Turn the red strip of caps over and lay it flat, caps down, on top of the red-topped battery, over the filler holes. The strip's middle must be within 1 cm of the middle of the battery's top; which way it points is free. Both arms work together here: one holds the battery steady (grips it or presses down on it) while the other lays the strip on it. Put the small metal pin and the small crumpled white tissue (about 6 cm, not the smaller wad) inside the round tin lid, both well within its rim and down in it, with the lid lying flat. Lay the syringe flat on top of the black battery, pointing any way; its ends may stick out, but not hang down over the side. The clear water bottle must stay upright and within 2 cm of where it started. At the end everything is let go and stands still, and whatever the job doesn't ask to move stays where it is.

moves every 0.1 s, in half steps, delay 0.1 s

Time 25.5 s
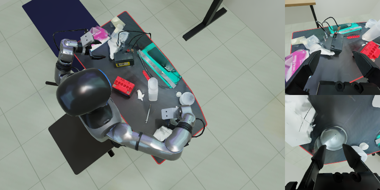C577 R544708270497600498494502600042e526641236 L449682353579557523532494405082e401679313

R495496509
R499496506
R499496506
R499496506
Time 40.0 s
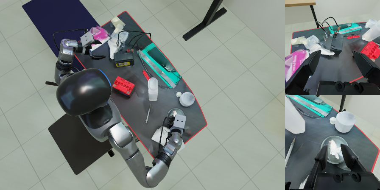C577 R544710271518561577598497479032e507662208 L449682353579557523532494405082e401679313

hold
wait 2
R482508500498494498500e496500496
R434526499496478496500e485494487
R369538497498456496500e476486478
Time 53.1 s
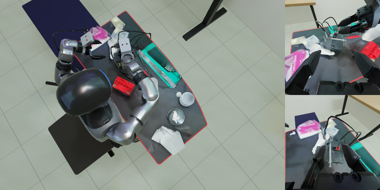C577 R476686360480550584597500523037e508655285 L449682353579557523532494405082e401679313

R538416518550492497500e533510470
R539402510556490494500e535510466
R538392498561486490500e536510462
R534386482565482483500e538510456
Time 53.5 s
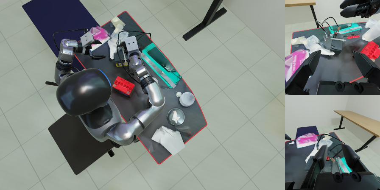C577 R484673362477525594596491525037e514656279 L449682353579557523532494405082e401679313

R527384465566478475500e537512452
R515388448565476467500e535510448
R503396431564474457500e533508444
R488410417561470448500e528508441
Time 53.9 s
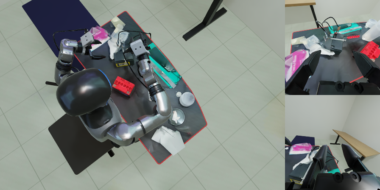C577 R491655357468494595590467528037e521658270 L449682353579557523532494405082e401679313

R474430404556468440500e526506439
R463454397550466435500e522504437
R455480394541466427500e518500438
R451506396534468424500e514500440
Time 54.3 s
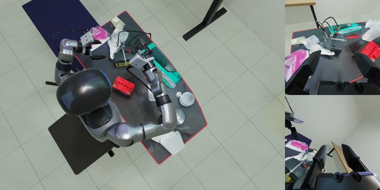C577 R490644341447481583567430526037e525659259 L449682353579557523532494405082e401679313

R454530400528470421500e510498441
R458550406520472422500e506496445
R465564413512474424500e503494447
R474572422507476429500e501494454
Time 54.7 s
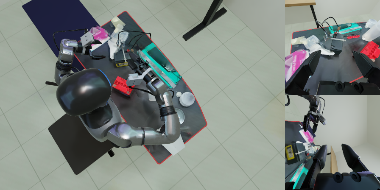C577 R484650324429499571522405521037e527658249 L449682353579557523532494405082e401679313

R483572431503480435500e500494460
R492568441500484442500e498494464
R497560452497488452500e497496470
R500548464496490464500e498496478
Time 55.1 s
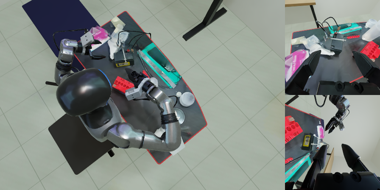C577 R483661313427526563482403519037e527656242 L449682353579557523532494405082e401679313

R500534476496494478500e499498486
R499520486497496490500e499500492
R499510492
R500508496
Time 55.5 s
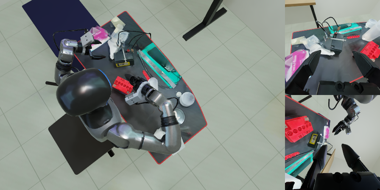C577 R483665310429536560469407518037e527656240 L449682353579557523532494405082e401679313

R500506498
R502506498
R502506498
R502506498
R500504498
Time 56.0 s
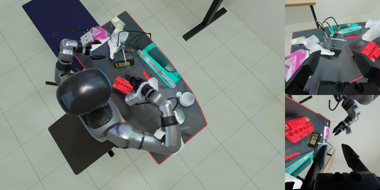C577 R482666309428536560469407518037e527656239 L449682353579557523532494405082e401679313

hold
L502500500e500500502
L508502499500504498500e504502504
L518504498498508496500e507504507
L528508499497514494500e511506513
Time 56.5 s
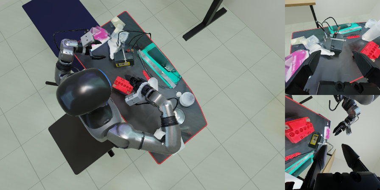C577 R483666309428536560469407519037e527656239 L450682353579557522531493405082e402679314

L538510496495518492500e516508518
L548512495495522492500e520510522
L557512492495526492500e525508526
L563514488495530492500e527508529
